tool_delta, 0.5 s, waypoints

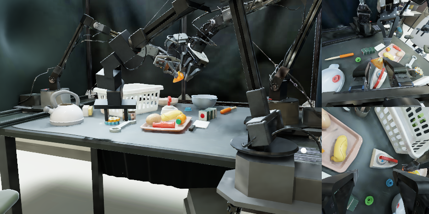R 92 71 1148, -49 83 28, -23 -43 87, 58. L 81 83 1242, 46 41 -79, -80 -19 -57, 30. Camera 248, 0 17 98, 100 1 0

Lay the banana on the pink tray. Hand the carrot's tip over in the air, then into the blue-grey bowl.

R471547482475496475501 L501501501499500500470
